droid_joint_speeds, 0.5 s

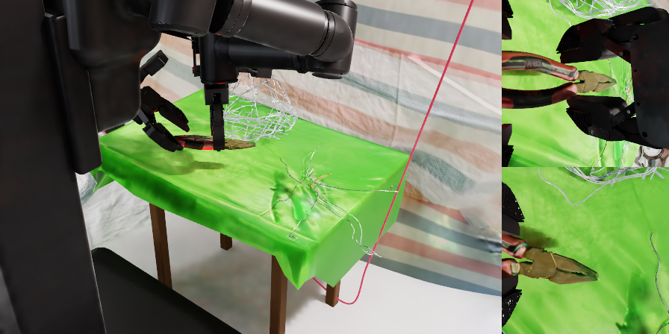R joints -70 -25 103 -122 -159 -57 -76, 295 -9 80, 0 -1 -100, -71 -71 1, 41. L joints -91 49 -153 -133 66 -8 37, 252 48 79, 40 -60 -69, -82 -57 2, 81. Camera -578 -798 755, 66 52 -54, 62 -78 0

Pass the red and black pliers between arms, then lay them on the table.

[0.00, 0.00, 0.00, 0.00, 0.00, 0.00, 0.00, 1.00, 0.11, -0.03, 0.12, 0.07, 0.02, 0.03, -0.01, 0.06]
